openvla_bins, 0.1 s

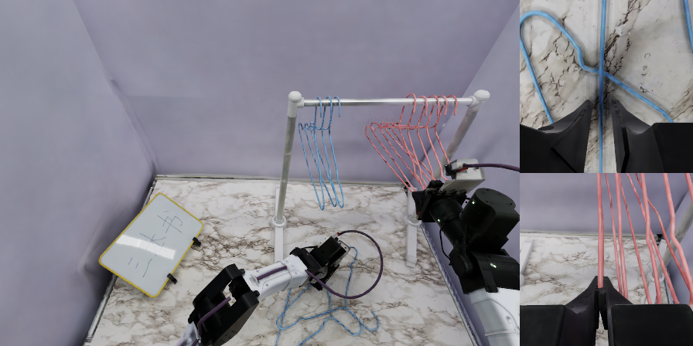R 397 52 669, 1 -59 81, 100 -1 -2, 4. L 188 347 883, 37 33 87, 69 53 -50, 24. Camera 896, 1 -69 -72

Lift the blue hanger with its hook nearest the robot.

128 129 130 128 128 128 0 128 128 128 128 128 128 66
